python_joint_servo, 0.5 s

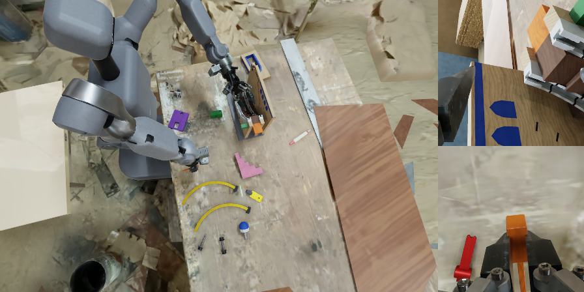R joints -76 -76 10 132 144 -26 -7, 274 -336 78, 3 -4 -100, 18 -98 5, 13. L joints -64 -60 110 -105 -36 -12 -17, 566 -89 238, 48 -83 -28, -40 8 -91, 79. Camera 379 -507 1088, 3 26 -96, 100 -8 1
right.servo_j([-1.322, -1.322, 0.173, 2.304, 2.506, -0.445, -0.124])
right.gripper.move(0.013)
left.servo_j([-1.110, -1.055, 1.916, -1.841, -0.633, -0.209, -0.301])
left.gripper.move(0.079)

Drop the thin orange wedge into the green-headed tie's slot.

right.servo_j([-1.232, -1.281, 0.272, 2.327, 2.561, -0.365, -0.017])
right.gripper.move(0.000)
left.servo_j([-1.095, -1.065, 1.882, -1.628, -0.824, -0.411, -0.046])
left.gripper.move(0.080)
